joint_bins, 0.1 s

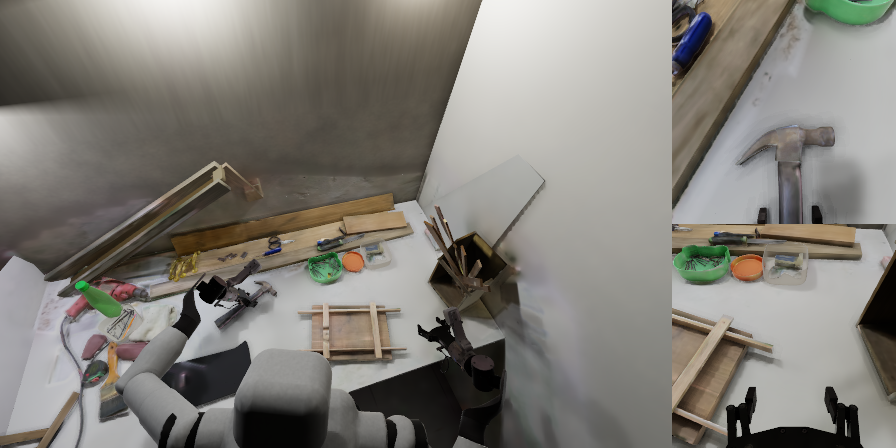R joints -33 34 44 -112 19 35 53, 368 -422 147, 76 32 -57, 39 -92 0, 71. L joints -38 49 48 -81 -26 53 -38, 497 268 19, 30 -29 -91, -68 -73 0, 48. Camera -47 -69 1232, 62 0 -79, 3 -100 3

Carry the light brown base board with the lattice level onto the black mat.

128 128 128 128 128 128 128 244 128 128 128 128 128 128 128 173
